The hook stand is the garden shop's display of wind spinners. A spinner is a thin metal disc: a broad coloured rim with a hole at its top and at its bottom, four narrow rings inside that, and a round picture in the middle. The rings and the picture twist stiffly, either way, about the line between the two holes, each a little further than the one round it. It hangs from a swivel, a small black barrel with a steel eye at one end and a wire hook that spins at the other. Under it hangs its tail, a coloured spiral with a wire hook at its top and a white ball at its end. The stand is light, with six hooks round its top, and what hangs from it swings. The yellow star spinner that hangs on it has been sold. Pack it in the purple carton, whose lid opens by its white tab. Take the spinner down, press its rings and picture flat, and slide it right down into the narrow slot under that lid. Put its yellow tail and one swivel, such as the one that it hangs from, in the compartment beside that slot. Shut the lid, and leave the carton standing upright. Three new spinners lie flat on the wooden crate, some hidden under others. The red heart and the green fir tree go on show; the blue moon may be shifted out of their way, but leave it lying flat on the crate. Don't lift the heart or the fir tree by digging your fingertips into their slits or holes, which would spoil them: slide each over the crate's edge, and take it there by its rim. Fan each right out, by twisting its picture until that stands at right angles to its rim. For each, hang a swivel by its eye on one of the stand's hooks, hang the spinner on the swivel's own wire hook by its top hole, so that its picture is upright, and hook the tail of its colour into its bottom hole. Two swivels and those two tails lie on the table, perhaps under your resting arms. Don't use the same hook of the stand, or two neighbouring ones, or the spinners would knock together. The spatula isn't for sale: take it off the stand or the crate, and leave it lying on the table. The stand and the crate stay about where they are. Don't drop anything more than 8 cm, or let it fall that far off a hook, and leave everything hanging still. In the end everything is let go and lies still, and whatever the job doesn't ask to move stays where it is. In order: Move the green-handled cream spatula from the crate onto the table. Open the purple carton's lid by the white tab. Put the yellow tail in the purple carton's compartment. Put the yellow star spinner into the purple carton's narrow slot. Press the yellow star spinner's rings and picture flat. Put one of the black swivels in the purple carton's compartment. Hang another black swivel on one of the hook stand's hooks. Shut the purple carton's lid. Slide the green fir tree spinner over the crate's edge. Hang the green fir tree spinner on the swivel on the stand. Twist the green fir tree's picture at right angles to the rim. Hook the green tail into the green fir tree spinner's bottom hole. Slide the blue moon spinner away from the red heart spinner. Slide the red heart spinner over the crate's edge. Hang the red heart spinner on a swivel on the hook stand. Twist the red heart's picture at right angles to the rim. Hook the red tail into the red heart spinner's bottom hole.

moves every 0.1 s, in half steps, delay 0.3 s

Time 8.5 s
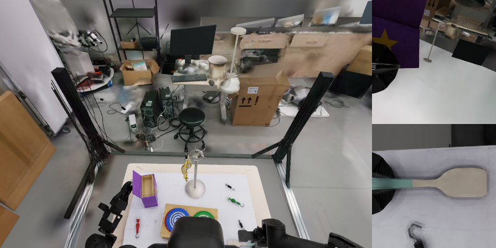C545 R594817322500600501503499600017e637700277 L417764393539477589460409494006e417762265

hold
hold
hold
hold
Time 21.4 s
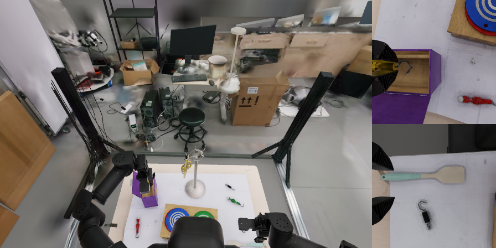C545 R590789327499600500503500600040e637698266 L442773392500600506401501484011e399714326

R461466541509488538500 L486550493e496504494
R461466541509488538500 L494542494e500502498
R461468541507488538500 L496530498
R458468539507486538500 L498522498
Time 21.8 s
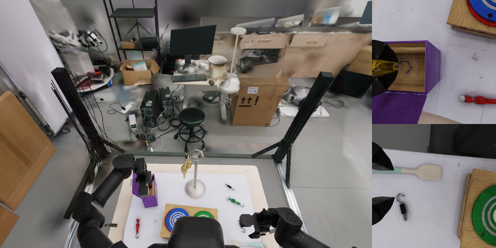C545 R581784332476597501493497600040e637698262 L440781391500600506401501484011e398716325

R458470539506486536500 L500514498498500500514
R458472537504486536500 L500506498498500500509
R458472537505484538505 L502502498500500500506
R460474537505486538505
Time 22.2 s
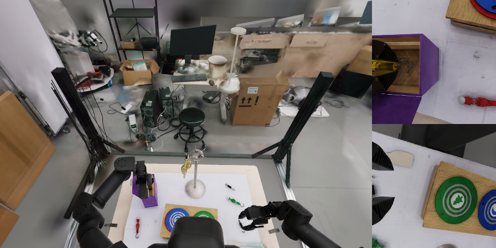C545 R571777340449586501484489598040e637698264 L439786391499600506401500483012e398716325

R460476535504486536505
R458478531502486536500
R458478533502486536500 L502490498
R460480533504486536500 L500478500
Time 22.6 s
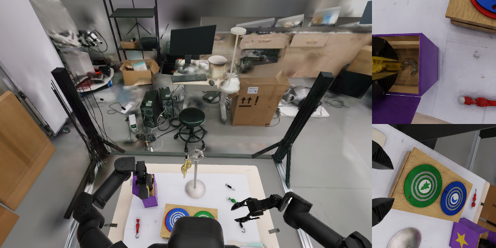C545 R560769347427568497477479595043e637696277 L439787391499600506401500483019e398716325

R458478533504484536500e467538582 L506450504
R458480533502484536500e461552579 L512428505
R456476535505486538500 L524440504501486484500
R456478533504486536500 L532462500500472470500
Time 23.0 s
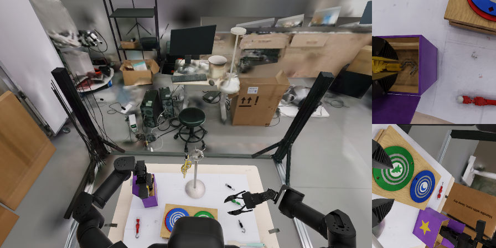C545 R550762354411545490473468591045e632697296 L439784390499600505401500483019e398715325

R456478533504486536500 L530480494500466466500
R454478533505484538500 L536486492500466464500
R464486526504488528505 L533488490497466462500
R471494518503492520505 L533490490497466462500
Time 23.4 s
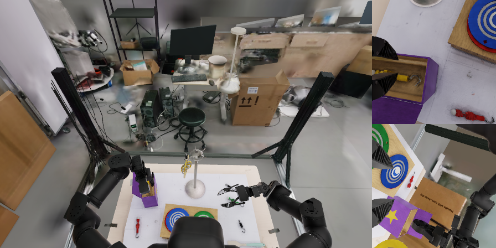C545 R540755361404518480474457587045e622708312 L445773391513599506406514470019e394713322

R489496511501498510500e480534501 L531490490497464462500
R494502502e497518492 L533490490497464462500
R504498504 L531490490498466464505
L533492488498466464505
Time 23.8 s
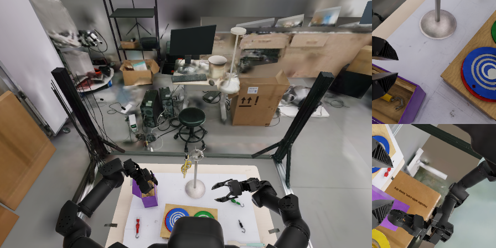C545 R533751366404501472475450583049e611719321 L453770390539591512425539447019e387714312

R504502498 L533492488497466462505
L533492486497466462500
L533492486498466464500
L533492486496466464500
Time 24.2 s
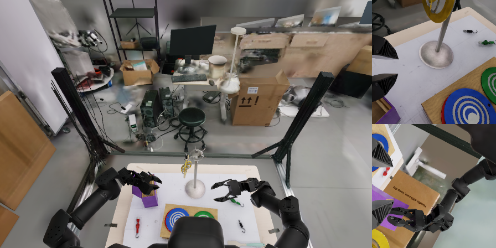C545 R533751366404500472476450583049e610721320 L460767389559577525456556430023e381713302

L535492486495466462500
L533494486497466462500
Re499512492 L535496484496466464500
Re499512492 L535496486496466464500
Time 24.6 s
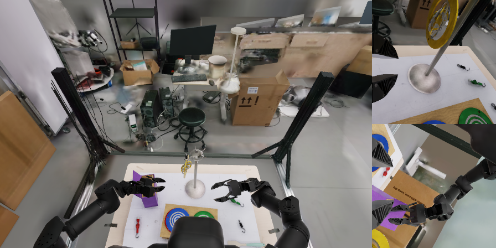C545 R533751366404500472476450583049e611721320 L467763389569558542493563423024e377710294

L537492486497468462500
L535496486495468462500
L537496486495466462505
L539494485497466460505
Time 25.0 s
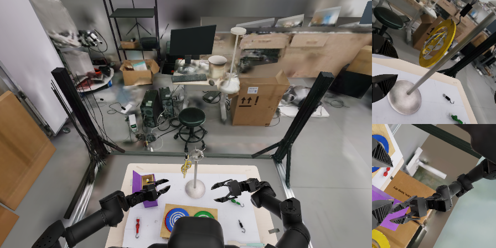C545 R533751366404500472476451584049e611722319 L474760388569538561532560426024e376710290

L539494483497468460505
L537494486495468460500
L539492487495468460500e540588493
L539492487497466460500e551600489
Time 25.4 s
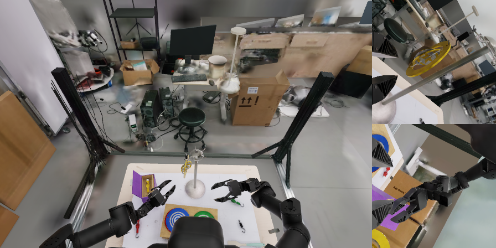C545 R533751366404500473476450584049e611722319 L480757387559520578565545439028e379718290

L535492490497464460500
L537492489497466460500
L534496502498472466500
Re500510494 L531500512496478472500
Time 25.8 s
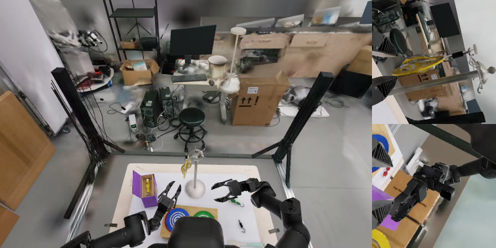C545 R533751366404500472476451584049e611722319 L487755385540506591589522459030e388735289

Re500510494 L518500525499488486500
L512502531
L504500524
L501496510e508508497
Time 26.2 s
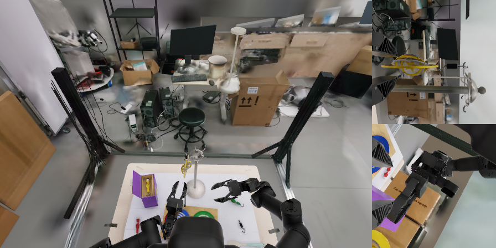C545 R533751366404500472476451584049e611723318 L493753386523500597597501477030e401750289

Le506506494
hold
hold
hold
